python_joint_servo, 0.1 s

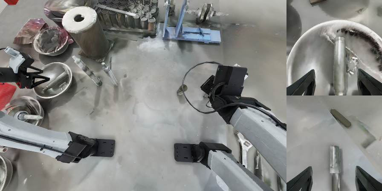R joints -2 68 27 -11 26 29, 284 -313 80, 54 -45 -71, -64 -77 -1, 61. L joints 55 120 95 -69 37 96, 303 489 96, 45 -38 -80, -64 -77 1, 59. Camera 77 -5 540, 31 4 -95, 5 -100 -2
right.servo_j([-0.043, 1.192, 0.477, -0.184, 0.446, 0.504])
right.gripper.move(0.061)
left.servo_j([0.958, 2.100, 1.658, -1.198, 0.639, 1.672])
left.gripper.move(0.059)

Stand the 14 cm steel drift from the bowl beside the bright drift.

right.gripper.move(0.060)
left.servo_j([0.924, 2.129, 1.514, -1.005, 0.613, 1.662])
left.gripper.move(0.060)
